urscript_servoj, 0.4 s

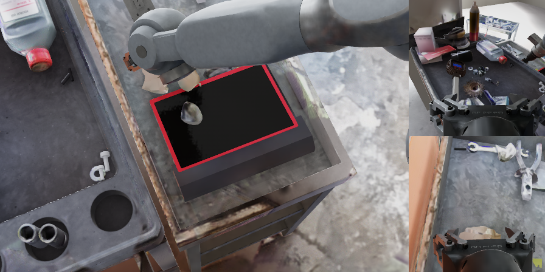R joints -162 -88 82 69 141 -16 43, 603 19 -130, 44 0 -90, 26 -96 12, 91. L joints 143 -53 -112 -121 -53 35 52, 291 455 174, 73 -33 -59, -38 -92 5, 102. Camera 79 25 865, 31 -6 -95, -18 -98 0
servoj([-2.8306, -1.5331, 1.4313, 1.1956, 2.4523, -0.2739, 0.7543]) # right
rq_move(26) # right
servoj([2.5007, -0.9316, -1.9566, -2.1194, -0.9286, 0.6044, 0.9147]) # left
rq_move(0) # left

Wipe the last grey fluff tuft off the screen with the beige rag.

servoj([-2.8378, -1.5424, 1.4208, 1.1921, 2.4372, -0.2573, 0.7614]) # right
rq_move(25) # right
